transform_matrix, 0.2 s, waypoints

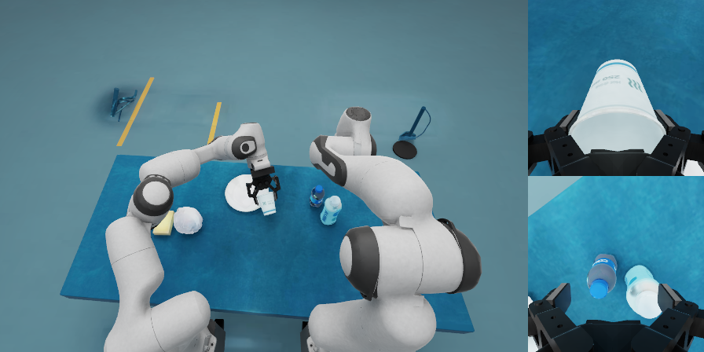R 544 -276 252, 8 -1 -100, -59 -80 -4, 85. L 511 -14 92, -63 -20 -75, -30 95 0, 71. Camera -84 -15 1134, 57 1 -82, 1 -100 -1
right matrix: 0.802 -0.592 0.078 0.544 -0.594 -0.805 -0.006 -0.276 0.067 -0.042 -0.997 0.252; gripper: 0.085
left matrix: -0.719 -0.304 -0.625 0.511 -0.229 0.953 -0.200 -0.014 0.656 -0.001 -0.754 0.092; gripper: 0.071

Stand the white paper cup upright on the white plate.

right matrix: 0.802 -0.592 0.078 0.544 -0.594 -0.805 -0.006 -0.275 0.066 -0.042 -0.997 0.252
left matrix: -0.733 -0.314 -0.603 0.514 -0.246 0.950 -0.195 -0.011 0.634 0.006 -0.773 0.093
